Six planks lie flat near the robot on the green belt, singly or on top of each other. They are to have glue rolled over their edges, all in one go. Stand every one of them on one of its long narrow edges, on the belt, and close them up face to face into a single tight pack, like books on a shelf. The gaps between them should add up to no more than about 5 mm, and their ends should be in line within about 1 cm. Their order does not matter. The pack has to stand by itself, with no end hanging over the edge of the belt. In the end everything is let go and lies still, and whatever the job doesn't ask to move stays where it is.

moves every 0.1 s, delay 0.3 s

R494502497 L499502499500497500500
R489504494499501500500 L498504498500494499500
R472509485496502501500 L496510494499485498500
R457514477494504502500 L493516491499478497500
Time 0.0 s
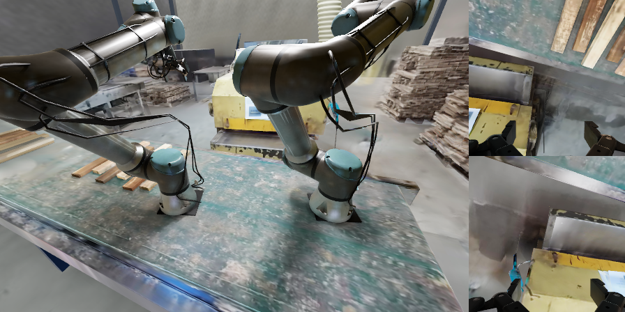C532 R613543476506587548400503507088 L430542490506587549400502509088

R439520468491505503500 L490524486499467496500
R425525460490507503500 L488530483498458494500
R415529454489507503500 L486534480498451494500
R409531450488508503500 L484537479498447493500
R406532448487508503500 L483538478499444493500
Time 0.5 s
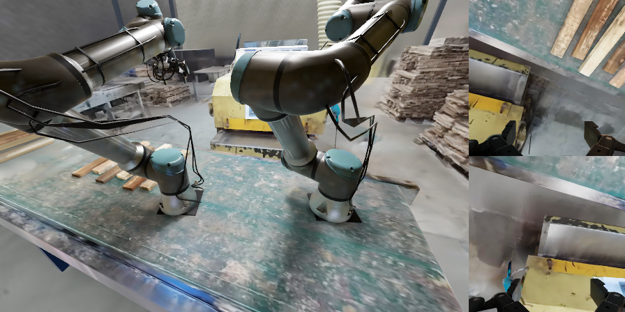C532 R601547470506590543401502510088 L428547488498587548401505487088

R405532447487508503500 L483539477499443493500
R404532446487508503500 L483540477499443493500
R404532446487508503500 L483540476498443493500
R404532446487508503500 L483540476498443493500
R404532446487509503500 L484540476498442493500
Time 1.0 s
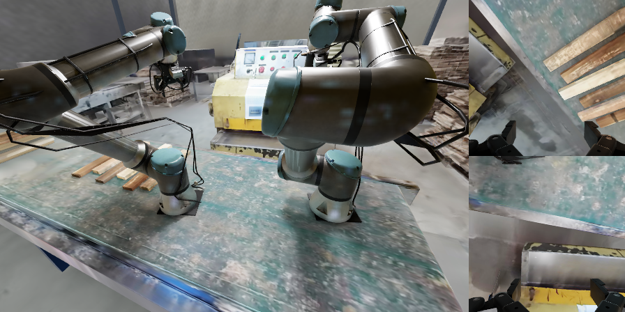C532 R576555457506595532401500517088 L424557482481589541420510441088

R404532446487509503500 L484540476498442493500
R403532446487509503500 L484540475498442493500
R406531447488508503500 L484541475497442493500
R408530449488508503500 L485541475497442493500
R416527453489507503500 L485541475497442493500
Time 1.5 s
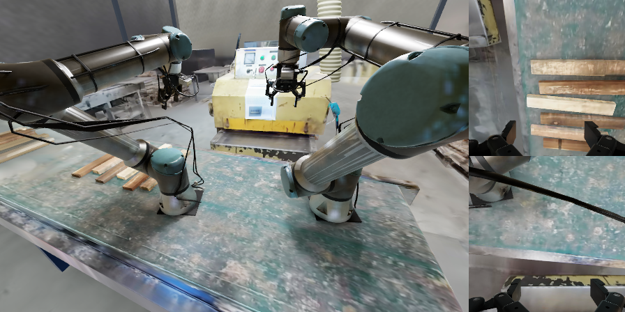C532 R547565441504598518403499526088 L419569475469592523469513406088

R423524457490506503500 L485541475497442493500
R435520464492505502500 L485541475497442493500
R445517469493505502500 L486540476498443493500
R459513477495504501500 L487539477498445493500
R469509483496503501500 L488537478498447493500
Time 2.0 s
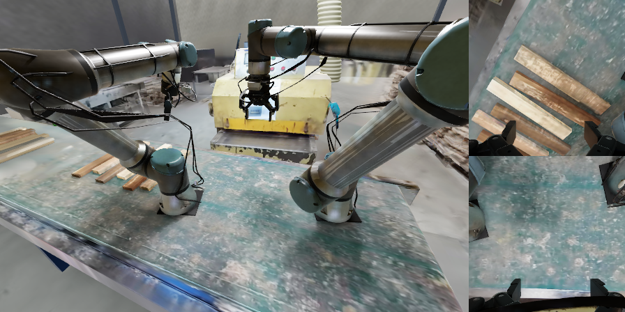C532 R518574426501600505406500534088 L414582467469595499534510407088

R480506489497502501500 L489533480498452494500
R488503494 L490530482498456494500
R494501497 L491526485498463495500
R497500499 L493522487499469496500
L495517491499477497500
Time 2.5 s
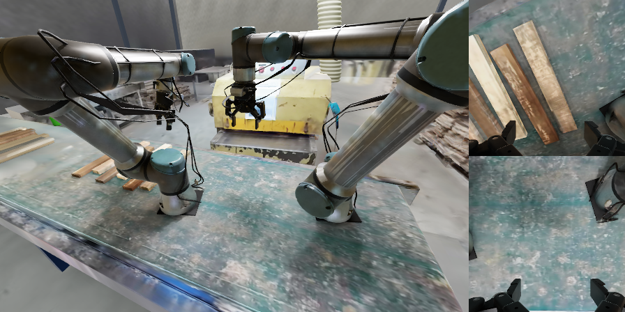C532 R508578420501600500407500537088 L411592461480597484576505435088

L496512493499483498500
L498508496499489499500
L498504497500494499500
L499503499500496500500
hold
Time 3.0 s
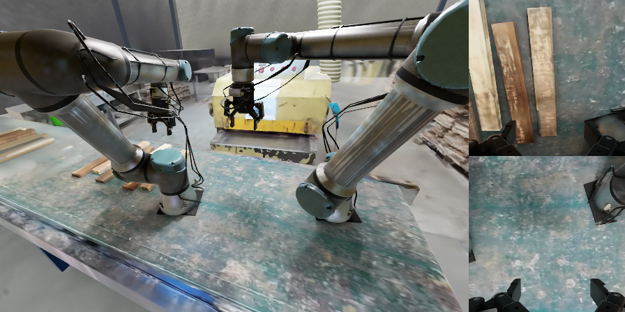C532 R507578420500600499407500537088 L409599457490597478592500461088

hold
hold
hold
R500506500 L500505502501500499500
R500512500 L501509504
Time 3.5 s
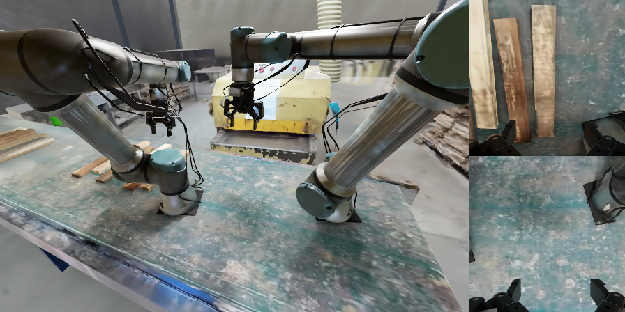C532 R507578420500600499407500537088 L408599457491597477594500465088

R500530500 L502523509505500498500
R500547499 L503536515508500497500
R501564499 L504550521511500496500
R501577499 L504560525513499495500
R501579499 L504561525514499495500
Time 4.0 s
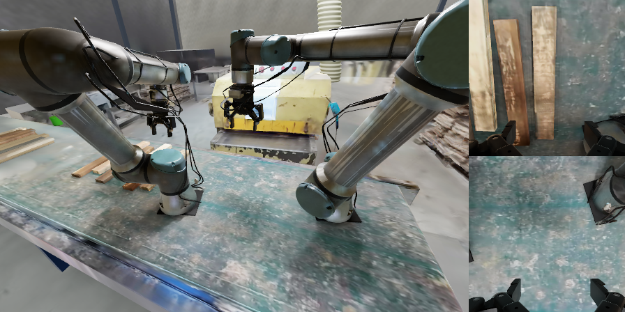C532 R507582420500600500407500537088 L409603458492598480594500465088

R501577499 L504560524513499495500
R501567499 L504552521512499496500
R501558499 L503545518510500496500
R502544499 L502534514508500497500
R502533499 L502525510506500498500
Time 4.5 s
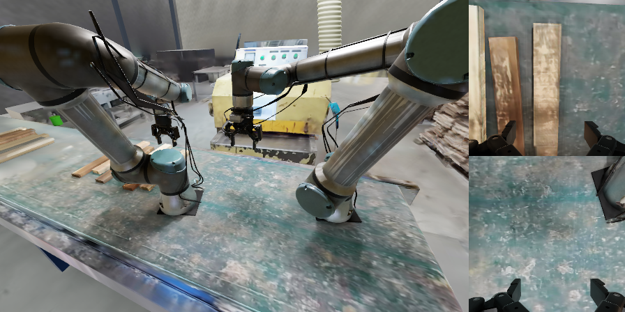C532 R507604420500600500407500537088 L410620466497600493594500466088

R501521499 L501515506503500499500
R501513499 L501509504
R501507499 L500504502
R501504499 L500502501
R501502499
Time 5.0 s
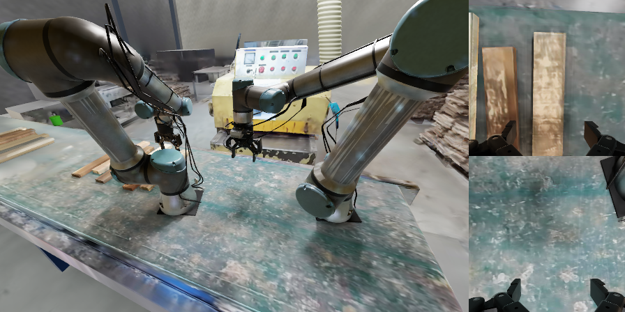C532 R507614420500600500407500537088 L410629469500600499594500467088

R501502499
hold
hold
hold
hold
hold
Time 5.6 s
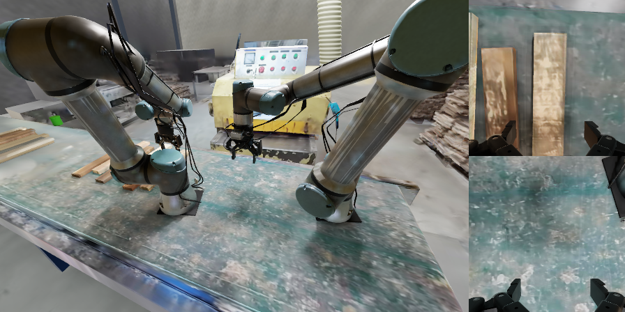C532 R507615420500600500407500537088 L410629469500600499594500467088

hold
L500507500501500500485
L500514500500500500485
L501527500500500500485
L501539500
L501542500500500500492
L501542500
